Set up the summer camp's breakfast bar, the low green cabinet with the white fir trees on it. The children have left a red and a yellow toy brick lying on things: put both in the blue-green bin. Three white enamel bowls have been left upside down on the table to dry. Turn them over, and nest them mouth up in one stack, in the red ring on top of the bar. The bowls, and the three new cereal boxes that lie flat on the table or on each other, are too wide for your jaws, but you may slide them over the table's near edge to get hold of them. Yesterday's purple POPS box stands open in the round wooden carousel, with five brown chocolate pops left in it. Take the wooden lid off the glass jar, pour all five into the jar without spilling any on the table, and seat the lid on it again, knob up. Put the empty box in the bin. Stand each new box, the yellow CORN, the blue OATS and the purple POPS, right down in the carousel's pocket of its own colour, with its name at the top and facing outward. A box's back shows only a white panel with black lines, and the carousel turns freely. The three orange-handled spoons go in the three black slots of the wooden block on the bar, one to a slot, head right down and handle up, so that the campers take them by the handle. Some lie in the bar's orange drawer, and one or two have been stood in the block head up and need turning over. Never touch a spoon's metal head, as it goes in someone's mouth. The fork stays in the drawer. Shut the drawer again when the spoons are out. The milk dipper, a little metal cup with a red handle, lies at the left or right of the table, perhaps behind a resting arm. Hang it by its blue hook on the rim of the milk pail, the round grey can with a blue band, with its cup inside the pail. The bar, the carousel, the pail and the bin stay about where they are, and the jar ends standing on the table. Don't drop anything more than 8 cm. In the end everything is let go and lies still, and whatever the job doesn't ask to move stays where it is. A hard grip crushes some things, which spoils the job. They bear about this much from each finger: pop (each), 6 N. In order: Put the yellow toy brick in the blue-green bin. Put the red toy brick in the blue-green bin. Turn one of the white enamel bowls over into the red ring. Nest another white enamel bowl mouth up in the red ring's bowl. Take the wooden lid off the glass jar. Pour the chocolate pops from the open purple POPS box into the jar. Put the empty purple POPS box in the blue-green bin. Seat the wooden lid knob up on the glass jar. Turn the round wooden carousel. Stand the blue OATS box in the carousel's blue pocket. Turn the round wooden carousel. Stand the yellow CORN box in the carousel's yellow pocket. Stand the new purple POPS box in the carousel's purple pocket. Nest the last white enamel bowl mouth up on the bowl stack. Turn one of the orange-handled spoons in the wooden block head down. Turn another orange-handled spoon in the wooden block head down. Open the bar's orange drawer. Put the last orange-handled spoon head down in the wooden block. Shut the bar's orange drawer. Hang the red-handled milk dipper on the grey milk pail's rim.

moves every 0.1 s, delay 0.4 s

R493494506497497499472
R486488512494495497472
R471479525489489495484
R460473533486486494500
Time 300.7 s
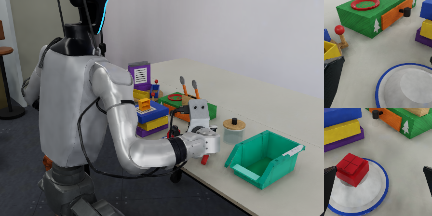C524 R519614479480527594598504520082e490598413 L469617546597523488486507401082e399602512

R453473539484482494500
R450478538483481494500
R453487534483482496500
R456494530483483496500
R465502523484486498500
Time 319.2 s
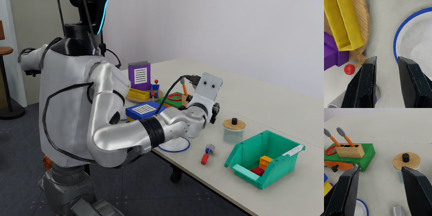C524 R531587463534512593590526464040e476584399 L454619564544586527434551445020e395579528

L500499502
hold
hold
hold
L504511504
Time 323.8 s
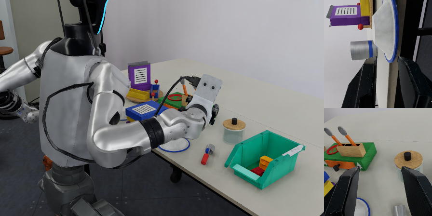C524 R531588463534513593589527464040e476584399 L425627542576517563486598490019e384587483

L503505502503500495500
L506510505507501490500
L508513506507501491500
L508513505506502493500
L510508507503501497500
L512506510
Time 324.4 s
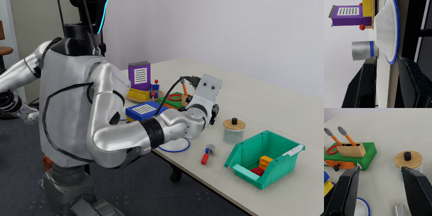C524 R531588463534513593589527464040e476584399 L427627543577509563493600494019e385589484

L508502507
L504501504
L502499502
L502499502
L501499502
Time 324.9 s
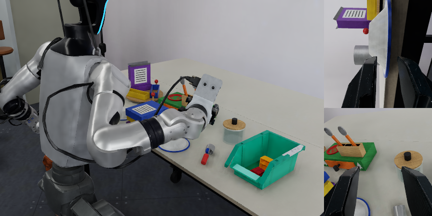C524 R531588463534513593589527464040e476584399 L431631546578502563499600498019e388596489

L501499502
hold
hold
hold
hold
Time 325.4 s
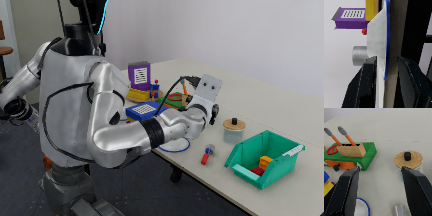C524 R531588463534513593589527464040e476584399 L431631547578502562499600498019e389596489

L500500500500500500480
L500500500500500500480
L500500500500500500493
hold
hold
hold
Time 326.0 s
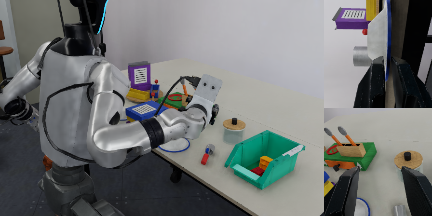C524 R531588463534513593589527464040e476584399 L432631547578502562499600498002e388596489

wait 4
L500487500
L500475500
L505465501497501495498
L510464501493502491498
L516470500485504484498
L520474499479505480498
L527476499471505474498
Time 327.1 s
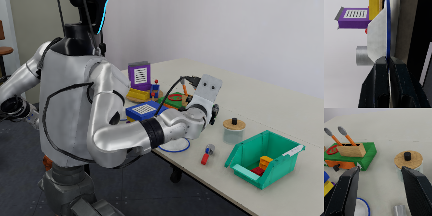C524 R531588463534513593589527464040e476584399 L431625546578504563498600496002e387593488

L532476497466506470498
L535476497463505468498
L536476497462505468498
L537478497460504469498
L538480498459504470498
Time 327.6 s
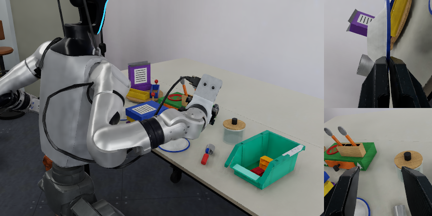C524 R531588463534513593589527464040e476584399 L440615547582500557526589463002e385591489

L540483498458503472498
L541486497458503474498
L543489496457503476498
L543491496456503477498
L543494497455503478498
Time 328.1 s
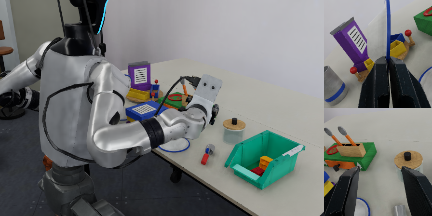C524 R531588463534513593589527464040e476584399 L458606547583495555554528421002e388595495

L543495497456503478498
L543498496456503479498
L542499496456503479498
L541501497455503480498
L540504498455503481498
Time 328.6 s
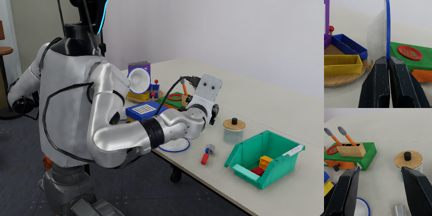C524 R531588463534513593589527464040e476584399 L475603547583502555552463423002e396602500

L540504498456503481498
L539503500457502481498
L533503500464502484498
L526503501471501487498
L519507500482501492498
